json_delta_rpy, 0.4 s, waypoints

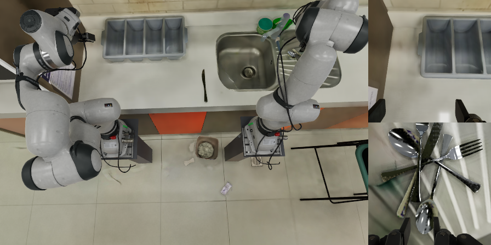R 475 -702 89, -1 -1 -100, -89 45 0, 33. L 343 477 381, 45 0 -89, 2 -100 1, 89. Camera -291 13 1241, 26 1 -96, -2 -100 -1

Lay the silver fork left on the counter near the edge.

{"right": {"position": {"x": 2.2, "y": -24.0, "z": -12.1}, "rotation": {"roll": 0.7, "pitch": -0.2, "yaw": -3.9}}}
